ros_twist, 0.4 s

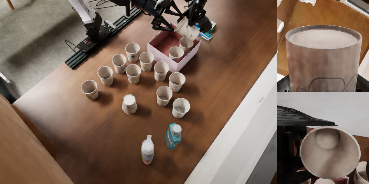R 361 -78 262, 92 25 -30, 27 -96 1, 92. L 407 -68 251, 25 -97 -2, 44 10 89, 66. Camera 665 -661 871, -30 35 -89, 76 65 0

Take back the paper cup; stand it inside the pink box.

right_twist: {linear: {x: 0.016, y: 0.002, z: -0.007}, angular: {x: 0.01, y: -0.01, z: -0.01}}
right_gripper: {position: 0.092}
left_twist: {linear: {x: 0.000, y: 0.000, z: 0.000}, angular: {x: 0.00, y: 0.00, z: 0.00}}
left_gripper: {position: 0.061}
